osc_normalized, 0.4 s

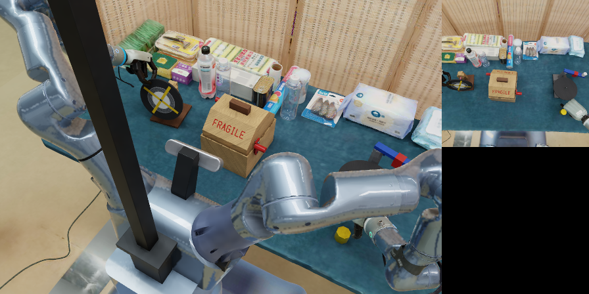R 290 -346 67, -12 13 -98, 75 66 -1, 51, tips -21 90 125, -36 130 142, -40 79 99, -55 78 85, -68 79 71. L 432 372 164, -7 -54 -84, 98 14 -16, 5, tips -8 100 108, 11 107 141, 17 79 86, 33 80 75, 51 81 70. Camera -310 -278 963, 58 31 -76, 47 -88 0

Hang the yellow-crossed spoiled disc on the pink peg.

[0.000, 0.000, 0.000, 0.000, 0.000, 0.000, -0.10, 0.000, 0.000, 0.000, 0.000, 0.000, 0.000, 0.000, 0.000, 0.000, 0.000, 0.000, 0.000, 0.000, 0.000, 0.000, 0.043, 0.009, 0.003, 0.027, -0.007, -0.033, 1.00, 0.000, 0.000, 0.000, 0.000, 0.000, 0.000, 0.000, 0.000, 0.000, 0.000, 0.000, 0.000, 0.000, 0.000, 0.000]
